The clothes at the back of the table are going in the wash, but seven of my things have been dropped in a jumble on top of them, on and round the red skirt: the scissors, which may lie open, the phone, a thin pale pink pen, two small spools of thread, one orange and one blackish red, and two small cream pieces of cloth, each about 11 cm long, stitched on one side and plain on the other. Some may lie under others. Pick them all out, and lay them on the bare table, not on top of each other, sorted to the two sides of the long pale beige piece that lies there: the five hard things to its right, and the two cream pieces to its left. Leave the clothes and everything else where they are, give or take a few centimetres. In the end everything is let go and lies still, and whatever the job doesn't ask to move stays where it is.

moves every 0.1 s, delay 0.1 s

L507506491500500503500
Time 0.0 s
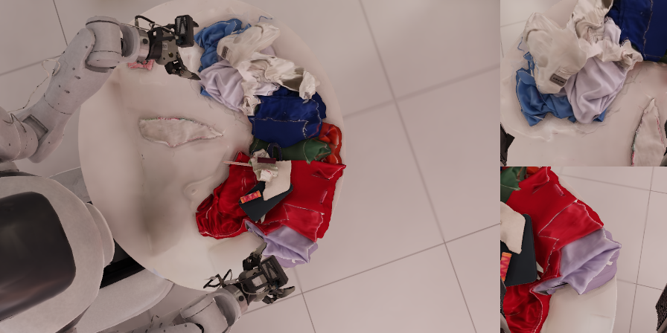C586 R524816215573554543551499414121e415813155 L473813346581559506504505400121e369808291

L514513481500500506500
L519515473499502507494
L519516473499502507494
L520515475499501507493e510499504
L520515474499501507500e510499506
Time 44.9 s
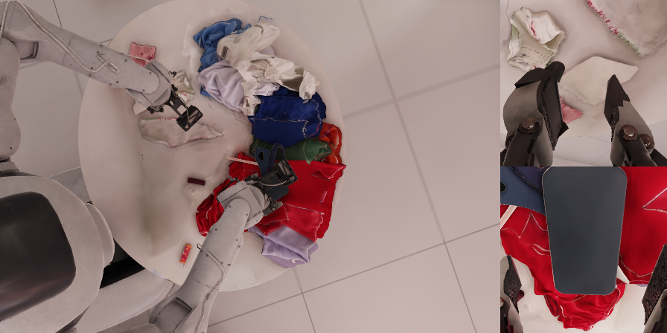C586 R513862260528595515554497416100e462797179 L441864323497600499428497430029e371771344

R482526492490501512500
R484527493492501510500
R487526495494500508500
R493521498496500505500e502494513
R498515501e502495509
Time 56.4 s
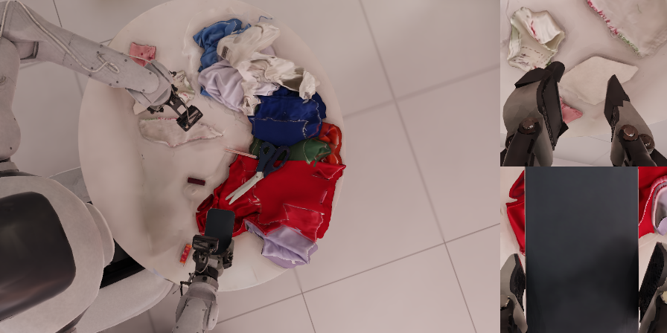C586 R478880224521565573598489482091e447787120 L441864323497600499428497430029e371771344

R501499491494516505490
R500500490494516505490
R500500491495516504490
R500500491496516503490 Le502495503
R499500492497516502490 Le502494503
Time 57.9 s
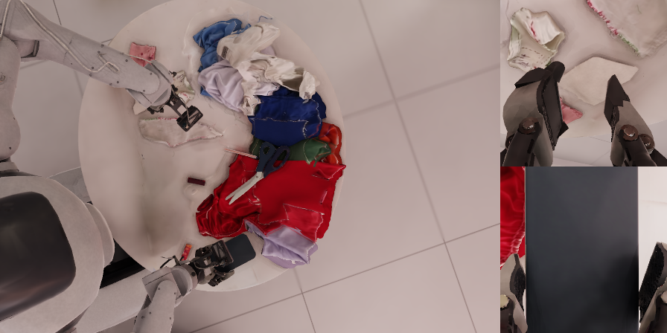C586 R485881210564573523544489411091e430798124 L441864323497600499428497430029e372770344

R498530487500508500490 Le502495503
R496529494499503501490 Le502494503
R498519498
R499513498e487506509
R500506499500500500514e486504506 L510500493499497497500
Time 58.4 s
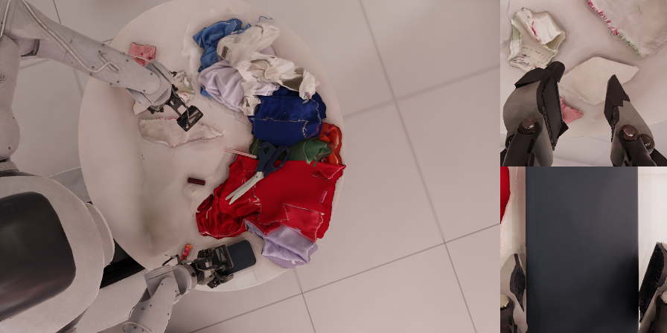C586 R486892207567572518537488408091e421803130 L442864323497600499428497430029e373769345

R497505498500501501514 L520501487499494495500
R497503498500501501512 L527500481498493494500
R497503498 L529500481498493495500
R498489498499499502500 L530500482498493494500
R498475499498499502500 L531499481497492494500
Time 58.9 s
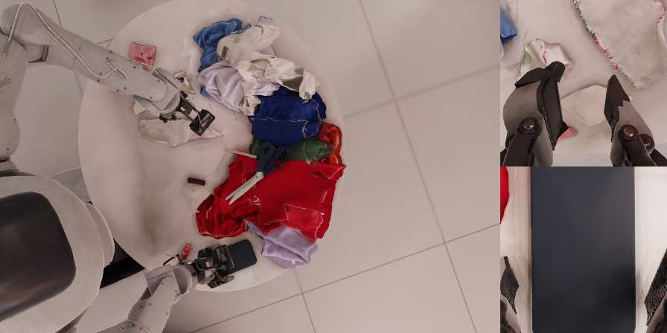C586 R486892207567572517536489407104e418804131 L452865317505600497437501422029e377773342

R501464502496497503500e503493488 L527499483497493495500
R501464505494495507500e508494491 L524499485498495495500
R502465504495495507500 L520499487498496496500
R505469506494493508500 L524499485498495495500
R504475506491491511500 L529499483497493494500
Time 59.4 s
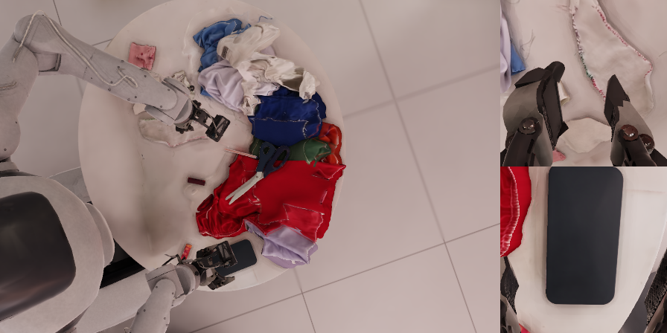C586 R485877208557581515543485411104e423801127 L464865309514599494447502415029e383778338

R507479507491490511500e524502509 L531499481496493494500
R507483507492490511500e521503513 L531499482497493494500
R505487507493492512500 L530500482497493494500
R506488508493491512500 L530502481496493495500
R506492507493490512500 L530505482497494495500
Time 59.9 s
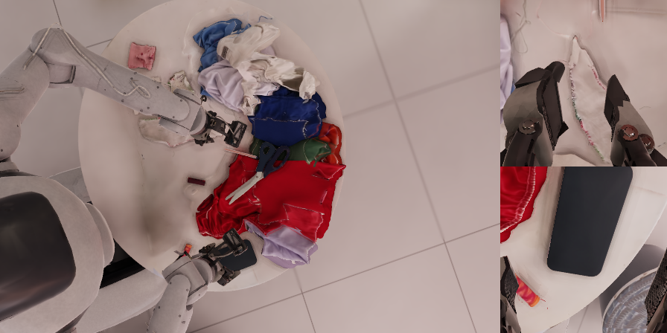C586 R485869210535593509562485423104e437800131 L478865301524597491459502409029e390784332

R505493507493490512500 L530506482497494495500
R504496504496494507500e525493508 L518504488498497497500
R504497505498495506500e525490505 L515505491499498498500
R503499500496494508500 L516507492499497497500
R505497500496494507500 L517507490499498497500
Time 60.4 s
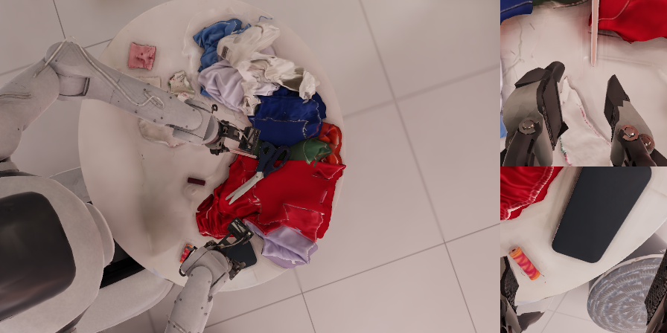C586 R485866213516599505574491434104e449799136 L488869295531595489467500406029e396788326

R502498502497496505500 L510505494
R501500501498498504500e520488502 L508505495500499499500e505505491
R502500499498498503500e519487500 L509505495e504505491
R504500497498498502500 L507505493499499499500
R502500498498498502500 L506504495
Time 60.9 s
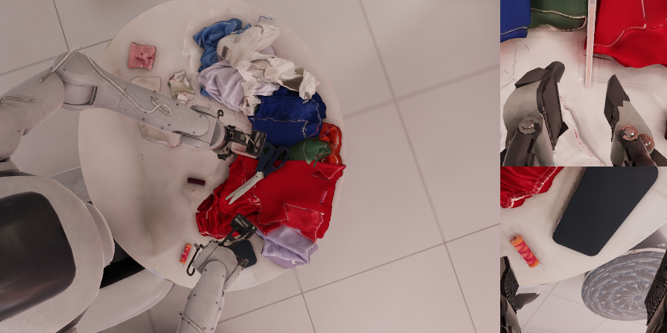C586 R486865214508600503579495439104e457795139 L493872292533594489470499405029e399791321

R501500499498498503500 L506504496
R500500500499498503500e516487501 L506504496500500499500
R500500500499498502500e518485500 L507504496
R504500496 L506502497
R502501497 L504500498
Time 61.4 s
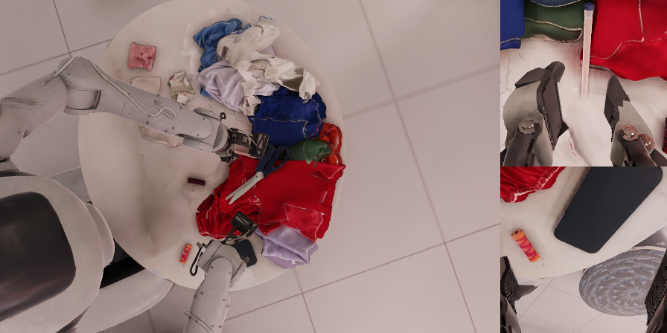C586 R486864215504600502581498442104e462791140 L495875290534594489471499404029e400792319

R500502497 L503498499
R500501497 L503498499
R499501498e504496500 L503498499
L503498499
L502499499
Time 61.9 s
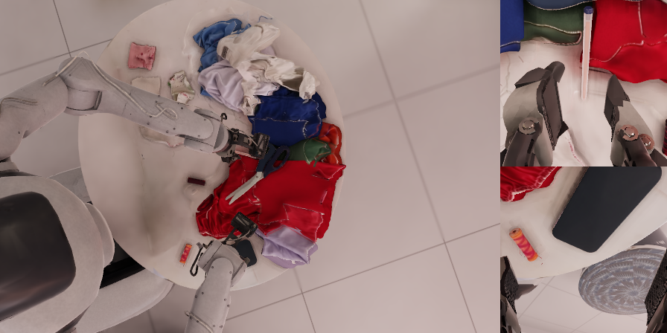C586 R486865214504600501581498442104e463790139 L496875290534593489471499404029e401792319

hold
hold
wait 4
L495509501499501498500
L490518503498502496500
L482528507499502497494
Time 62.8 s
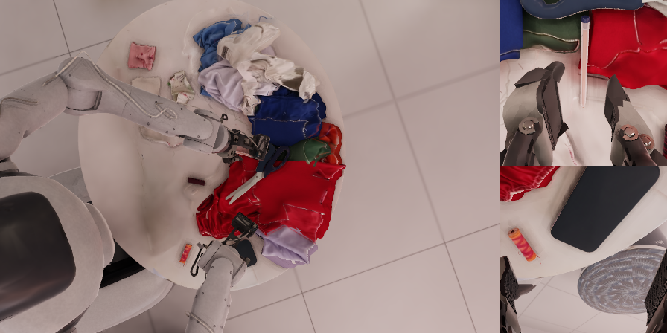C586 R486865214504600501581497442104e463790139 L496876290537592487469499405029e400792319

L482531507499502497494
L487529504499502498494
L491527504
L497519501
L499513498
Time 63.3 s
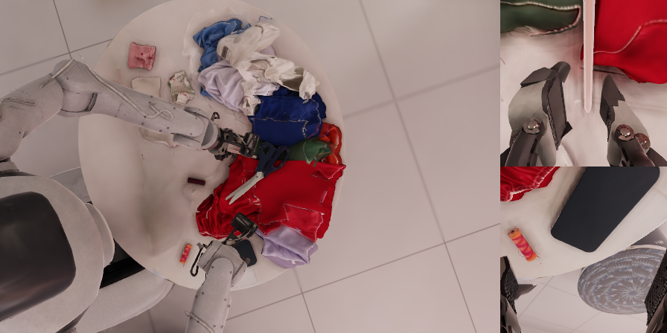C586 R486865214504600501581497442104e463790139 L491889292541590485467499406022e396794318

L500508499
L500506499
L501503500500500499479
L500501500500501499479
L499501500500501500490
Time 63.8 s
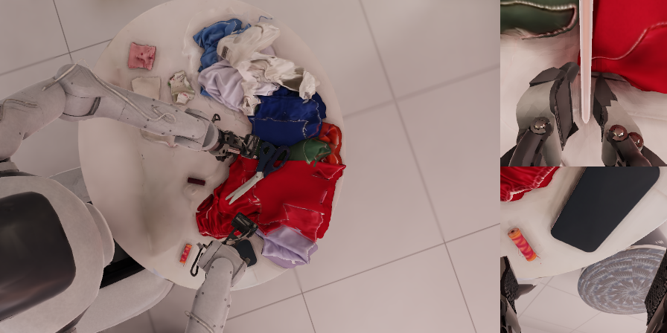C586 R486865214504600501581497442104e463790139 L492892291541590484466499406008e397795316

L498501501
L498501501
L498501501
L494488502
L490475502
L484467502
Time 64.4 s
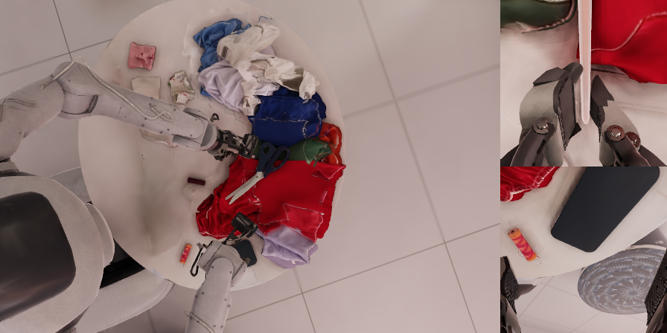C586 R486865214504600501581497442104e463790139 L490889292541590485466499406006e395795318

L478467502
L485481501e480499509
L495494499e491503500
L500499498
L501499498
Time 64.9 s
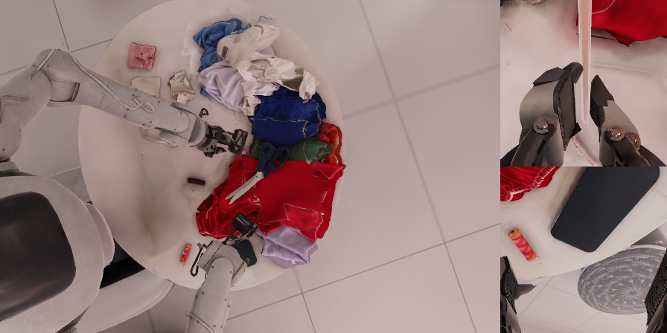C586 R486865214504600501581497442104e463790139 L484880293541590485466499406006e387793324

L501499498
L501499498
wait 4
L492500498501498505496
L484499496502497509496
L479498493502497512496
Re512487500 L474498493503496515496
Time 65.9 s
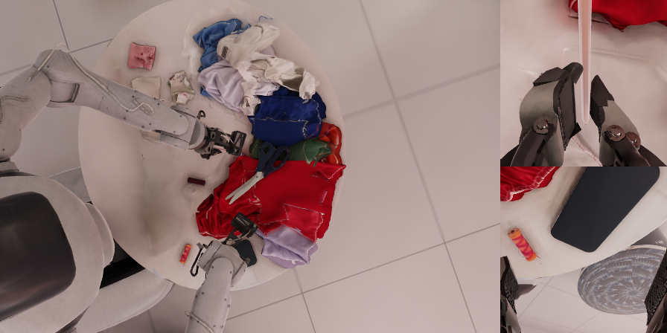C586 R486865214504600501581497442104e464789139 L479880292532594487469498405006e387793323

Re515484500 L472499492504496516496
R505499497 L472500491504496515496
L472504492503496514496
L472508493503496513496
Re512486501 L477517495503498509496
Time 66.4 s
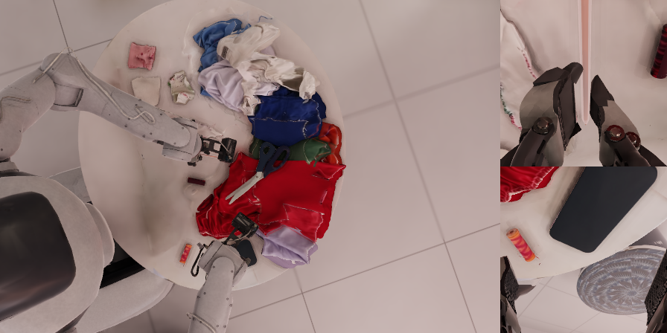C586 R486865214504600501582497442104e467786139 L463881288506600495478496402006e390794321

Re514484501 L482525496502499506496
R504499498 L488527499501499503496
L494525501
L498518502
Re510488501 L498513501
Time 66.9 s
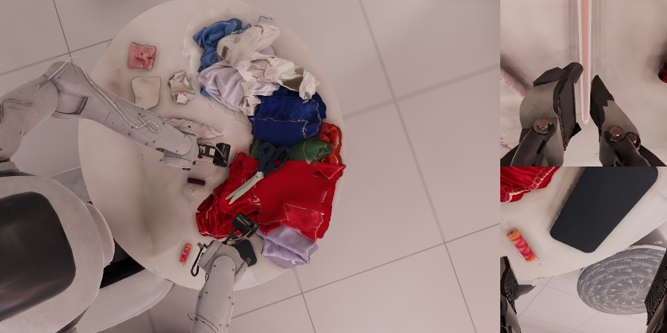C586 R486865214504600501582497442104e469783140 L457891287499600496480496402006e391796317

R504500513501502499494e512490510 L499506501501500501520
R513498523502502496494 L499502501501500501520
R512498534505502496490 L500500501501500500515
R511499535505503496493 L500500502
R512498536505503496489 L500486504e501492511
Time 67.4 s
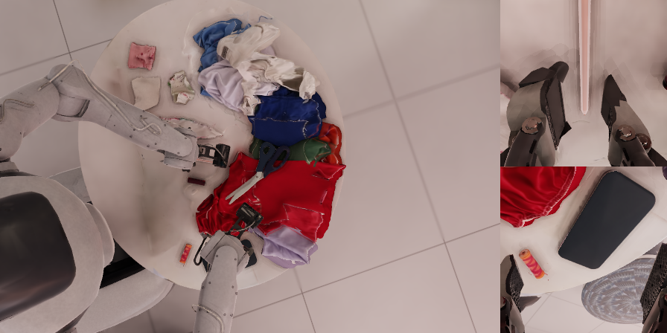C586 R491865223508600504579496439095e473782145 L457893286499600497480497402024e391797317

R512498537505503496492e509499526 L500472506e500488518
R511498532504503497489e508497523 L502466513500501499510
R509498526503502497492 L501467517500500500510
R508499524503502497495 L500468522501500500506
R504499515 L502480513
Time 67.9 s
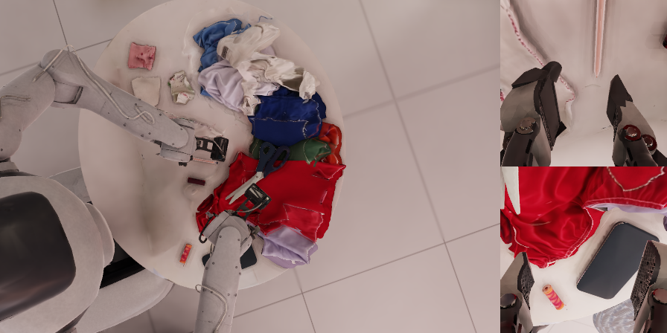C586 R496864238515598510576495435080e475783156 L456880291498600497480497402033e390792324

R507498519503501498493 L501483517500500499511
R511498527504502497493 L499479523500500500511e497480521
R508498522503502497500 L501483522501499499507e500480520
R508498524503502497493 L501487523501500499514
R512498530504503497493 L497488527500501500513
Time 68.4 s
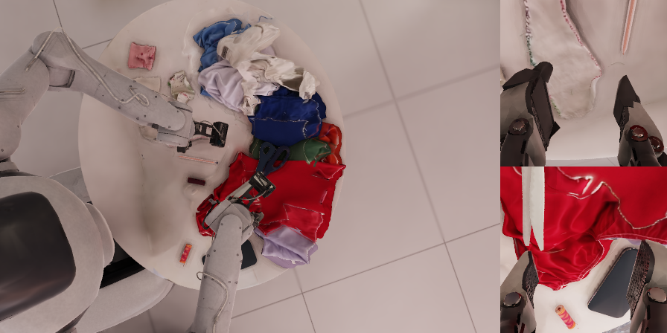C586 R500864248519597514573495432072e475785163 L456871300498600497480496402047e388785332

R513497536505503496489 L499488536501500500523
R513497536505503496492 L499490536501500500516
R507498522503502497495 L500495523501499500509
R506497520503501497492 L500497521501499500517e499486510
R508498521503502497493 L499496521500500499516e499485511
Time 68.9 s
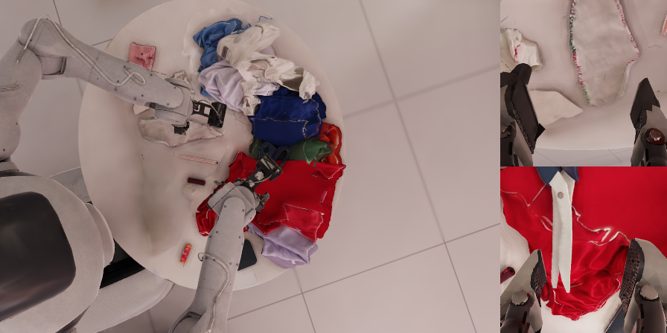C586 R506863261525595519570496429059e474786173 L455867312498600497479496402074e385779338

R508498523503502498500 L499496527502500500510
R505497515 L499498516
R505497512502500498493 L499499511500499500514
R505497512502501498493 L498499512500499500514
R505498512 L499498513501499500508
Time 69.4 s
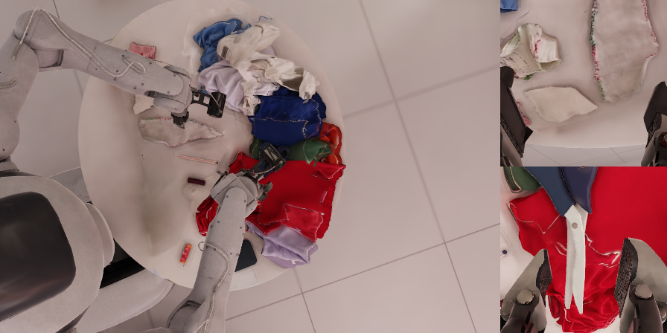C586 R509863268528593522568497427050e473786179 L455866320498600497478497402095e384775340

R504498511502501499500 L499499510e501491505
R504497510 L500498509e501491505
R503498509502500498500 L499498511
R503498509 L499499510
R503498508 L499499509
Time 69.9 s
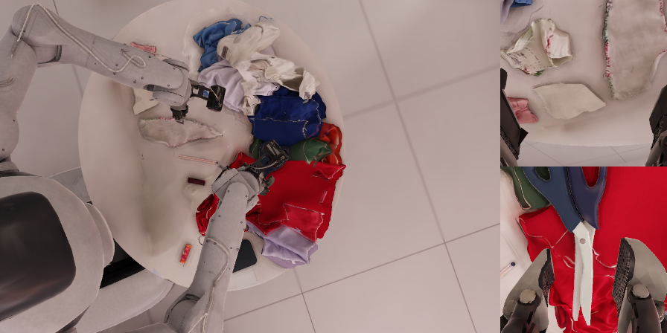C586 R510863272530592524567497426048e472786182 L454865324498600497478497402100e384772342

R503498506 L500499506
R503497504 L501499504
R502497503 L501500503
R502497503 L501499502
R502497503
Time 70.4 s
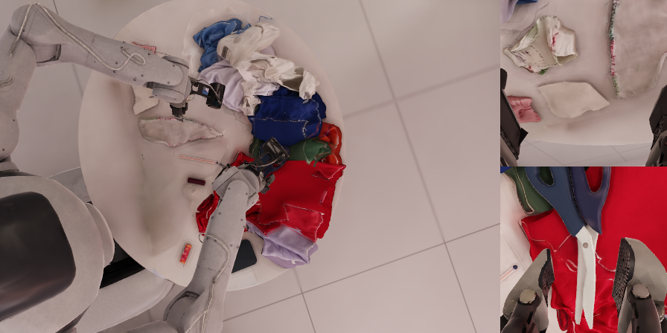C586 R511863274530592524567497426048e472786184 L454865326498600498478497402100e383772342

hold
hold
hold
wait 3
R496508496495501499500
R493515493490502498500
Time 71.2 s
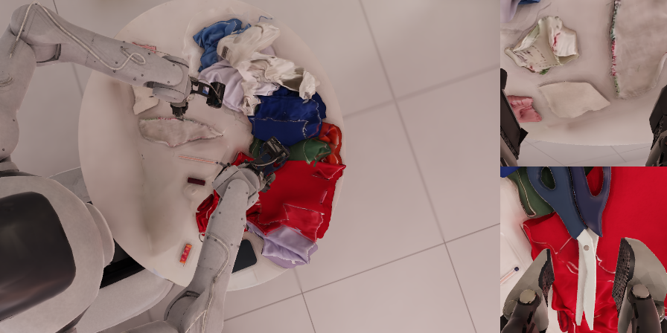C586 R511863274531592523567496426048e471785185 L454865326498600498479497402100e383772342

R488522492486502498490
R487524491483502498490
R488525492485502498491
R491524495489501498495
R495521497494500499500
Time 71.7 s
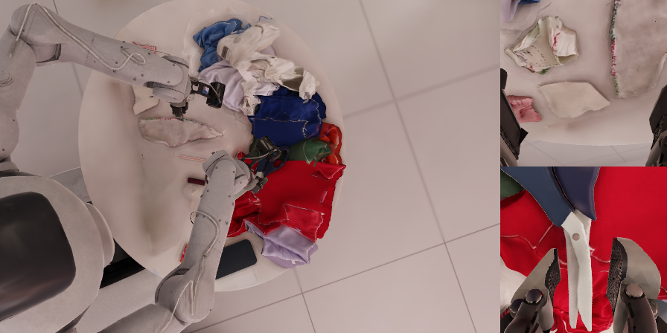C586 R507874269535594499563475426037e466784198 L454865326498600498479497402100e383772342

R498517500
R500511500
R499508499
R498504500500501501464
R498502500500501501464
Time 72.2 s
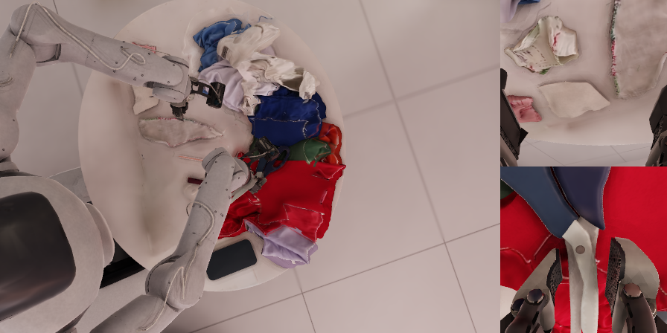C586 R507880269536593496563472427030e461785204 L454865326498600498479497402100e383772342

R499502499500500500475
R499501498500500500476
R499501498500500500476
R500501498
R500493499
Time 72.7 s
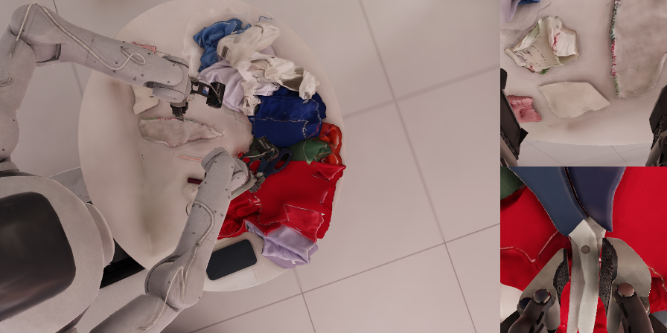C586 R507881269536593496563473427024e462785203 L454865326498600498479497402100e383772342

R500485499
R500474498
R498467495
R497469494
R498473493e513498480
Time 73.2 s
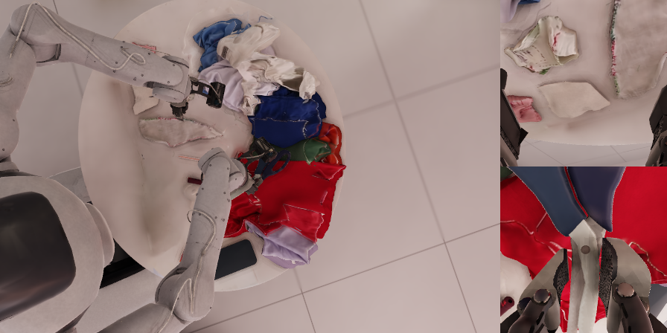C586 R504871267535593495562473427024e467784197 L454865326498600498479497402100e383772342

R499484496e505501488
R499494500
hold
hold
hold
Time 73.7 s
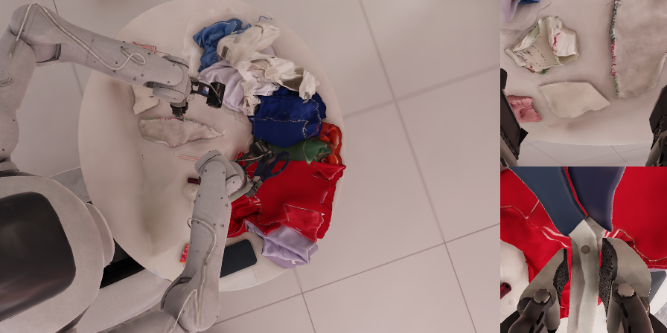C586 R504866265536593495563472427024e470783192 L454865326498600498479497402100e383772342

hold
hold
hold
R488501497500496502490
R476503493500491504490
R469505490500488505490
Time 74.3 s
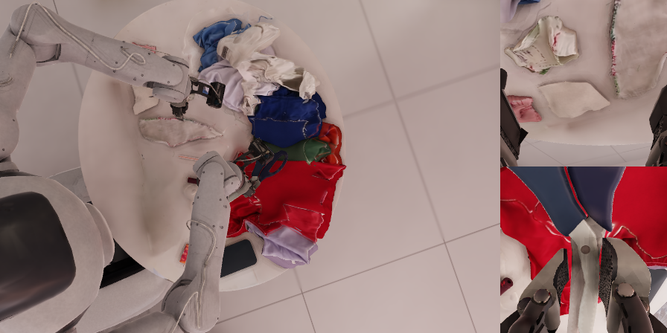C586 R501865265535594497566474430024e471784190 L454865326498600498479497402100e383772342

R468505488501487505490
R467505488501487505490
R466506488501487505490
R466505488501487505490
R466505488502487504490
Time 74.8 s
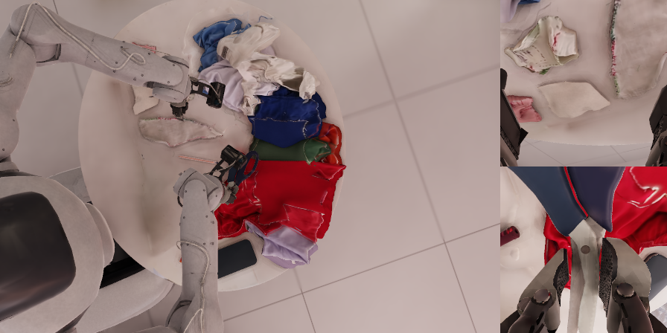C586 R484867260526596506582481446024e472786179 L454865326498600498479497402100e383772342

R467505489502487504490
R466505489502487504490
R466505489503487504490
R466505488503487503490
R466505488502487503490e501499485
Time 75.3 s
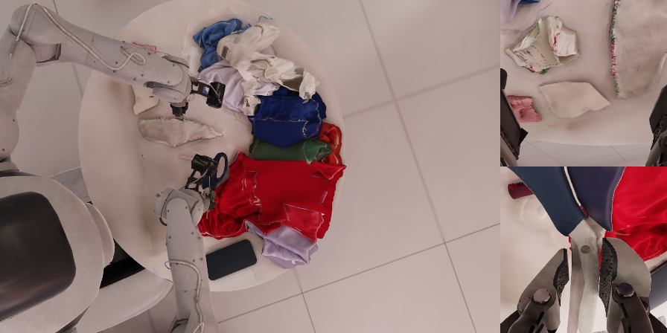C586 R467869254517597516593489466024e472788169 L454865326498600498479497402100e383772342

R466505489503487503490e501499486
R467506489503487503490
R468508488503487502490
R467512488503487502490
R467515489503487503490
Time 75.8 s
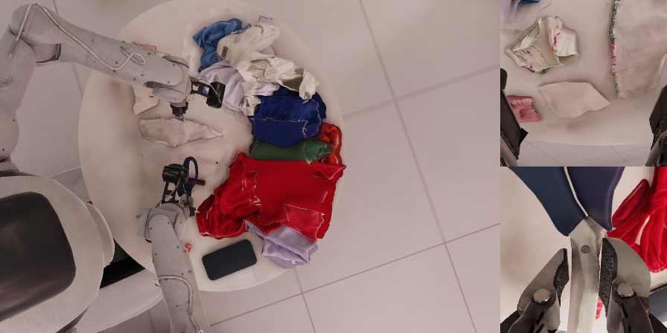C586 R451871249509597525599494488024e471789162 L454865326498600498479497402100e383772342

R473522490503489502490
R478527491503491501490
R483532491502493501490
R486533493501494501490e486513496
R492531495500497501490e486513499
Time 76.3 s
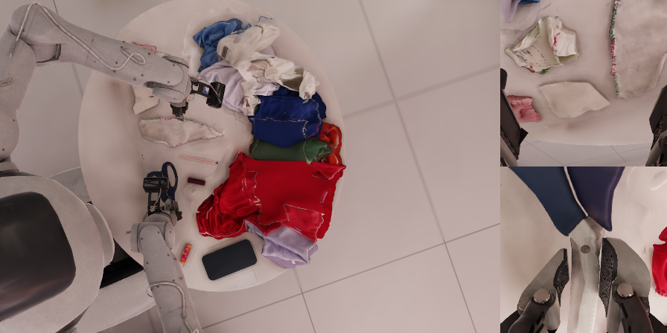C586 R440883246502595531600496505024e468792159 L454865326498600498479497402100e383772342

R494528498
R498519501
R498513501
R497506501500499500520
R498503500500499500520
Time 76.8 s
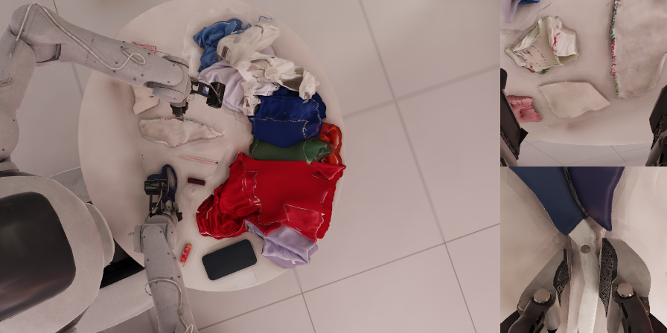C586 R439893245501595531600497506025e463796159 L454865326498600498479497402100e383772342

R498501500500499500517
R498500500
R498488500
R498475500
R500465501501500501532
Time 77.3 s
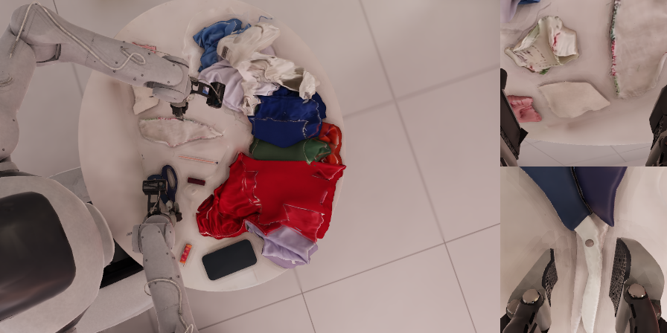C586 R438890245501595531600497507043e464796159 L454865326498600498479497402100e383772342

R502462500501500500532
R503462500500500500540
R502464501500500500530e505493492
R502478502501500500518e501498494
R500493501501501500506
